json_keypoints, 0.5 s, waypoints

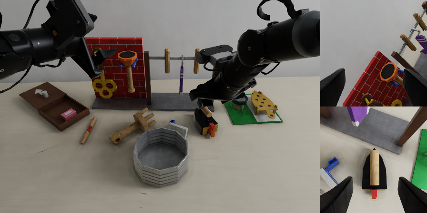R 457 -151 110, 48 16 -86, 31 -95 -1, 59. L 478 112 279, 83 -52 -21, -49 -50 -71, 77. Camera 5 -20 452, 78 1 -62, 0 -100 -2
{"right": {"points": [399.2, -170.3, 213.6, 444.3, -113.3, 110.3, 468.9, -188.5, 109.9]}, "left": {"points": [378.6, 174.2, 304.1, 454.1, 87.7, 244.4, 502.0, 136.4, 313.2]}}

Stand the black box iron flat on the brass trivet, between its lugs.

{"right": {"points": [399.4, -170.4, 211.0, 443.8, -112.5, 107.9, 469.1, -187.7, 107.0]}, "left": {"points": [378.9, 173.4, 304.4, 454.1, 86.6, 244.1, 502.6, 135.7, 313.7]}}
